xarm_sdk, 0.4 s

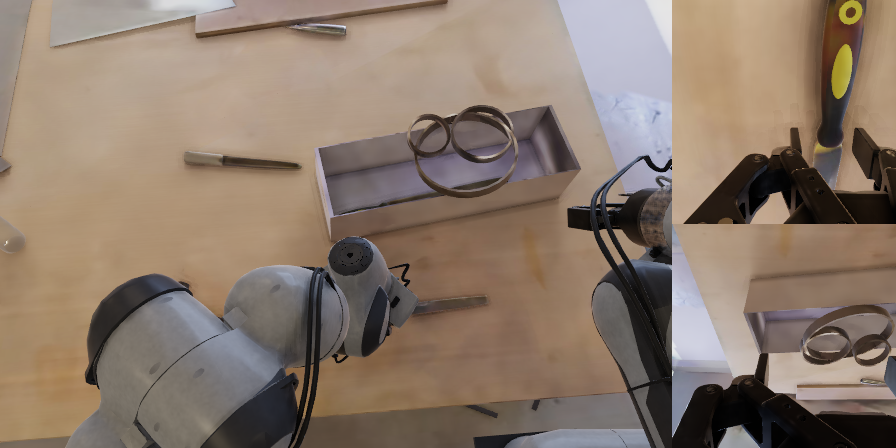R 351 -357 405, 51 -2 -86, 0 100 -2, 88. L 327 -54 33, 1 -22 -98, 100 4 0, 45. Camera 13 60 1132, 43 -2 -90, -7 -100 -1
right.set_servo_cartesian([350.9, -357.5, 405.3, -178.6, 30.6, -179.5])
right.set_gripper_position(850)
left.set_servo_cartesian([326.7, -54.2, 33.2, 179.7, 12.7, 92.2])
left.set_gripper_position(438)

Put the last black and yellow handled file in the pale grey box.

left.set_servo_cartesian([334.7, -66.5, 12.4, 180.0, 12.8, 92.3])
left.set_gripper_position(445)
